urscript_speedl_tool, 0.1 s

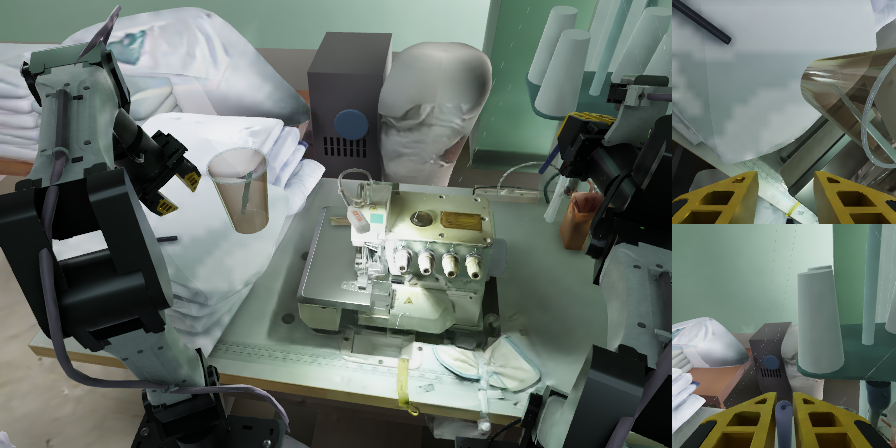R 307 344 552, -7 -5 100, 99 13 7, 8. L -254 438 546, 21 92 33, 68 -38 63, 29. Camera 699, -3 68 73, 100 5 0

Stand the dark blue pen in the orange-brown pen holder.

speedl(in_tool([-0.072, 0.113, 0.074, -0.37, 0.00, -0.14]), a=5) # right
rq_move(254) # right
speedl(in_tool([0.064, -0.033, 0.043, 0.32, 0.00, -0.64]), a=5) # left
rq_move(174) # left
